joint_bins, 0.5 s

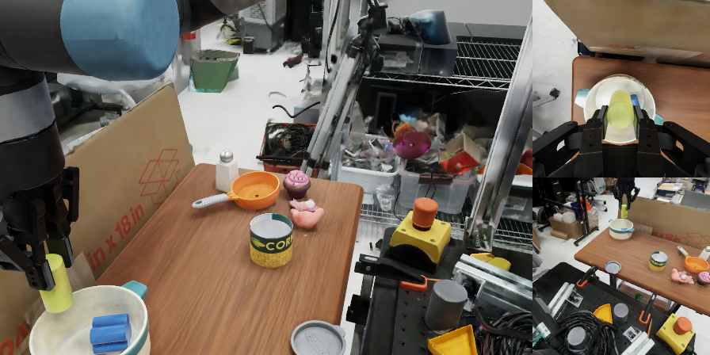R joints -175 -62 85 -113 -90 -6, 646 190 145, 0 0 -100, 19 -98 0, 28. Camera 305 454 461, 31 -81 -50, -93 -36 0

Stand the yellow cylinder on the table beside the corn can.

87 83 201 100 128 54 0
